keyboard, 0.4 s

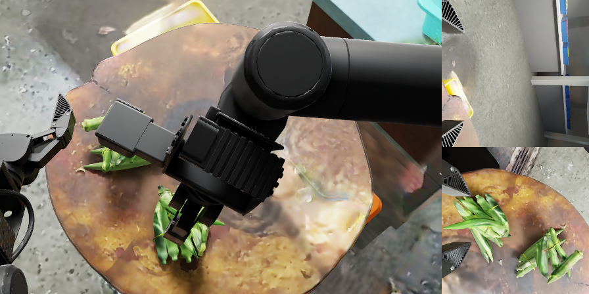R -42 663 204, -21 97 9, 43 1 90, 65. L -291 663 379, -3 29 96, 100 0 3, 108. Camera 957, 0 92 40, 100 0 0

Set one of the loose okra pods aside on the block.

R> a5 f11 w2 q1 l1 x30
